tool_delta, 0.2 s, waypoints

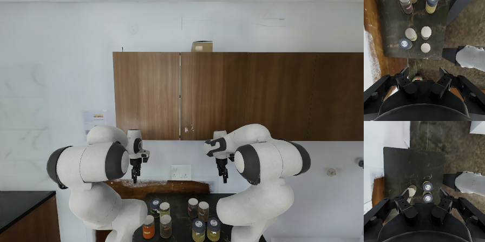R 273 515 920, 10 100 1, 7 0 -100, 85. L -294 506 902, 1 100 2, 6 2 -100, 85. Camera 919, 0 14 99, 100 0 0

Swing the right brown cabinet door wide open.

R502487450525558492500
